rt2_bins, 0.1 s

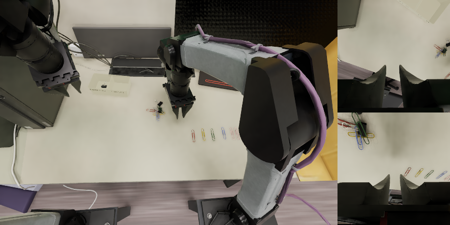R 312 -85 67, -3 -1 -100, 20 -98 0, 21. L 320 215 213, 36 15 -92, 38 -93 -1, 27. Camera 57 -5 544, 48 -8 -87, -7 -100 5

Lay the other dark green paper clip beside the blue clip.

0 135 136 128 126 128 134 191 128 128 128 128 128 128 179
